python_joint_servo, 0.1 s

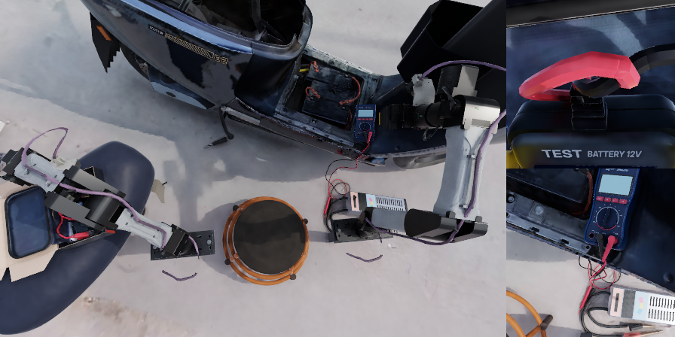R joints -14 77 97 -84 -6 -12, 272 -357 273, 46 0 -89, 0 -100 0, 94. L joints 58 115 90 -68 -5 52, 177 631 41, -10 0 -99, 11 -99 -1, 75. Camera -84 137 953, 32 -8 -94, -9 -99 6
right.servo_j([-0.238, 1.341, 1.696, -1.462, -0.107, -0.207])
right.gripper.move(0.094)
left.servo_j([1.019, 2.003, 1.572, -1.189, -0.089, 0.907])
left.gripper.move(0.075)

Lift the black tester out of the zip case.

left.servo_j([1.043, 1.938, 1.696, -1.345, -0.021, 0.941])
left.gripper.move(0.057)
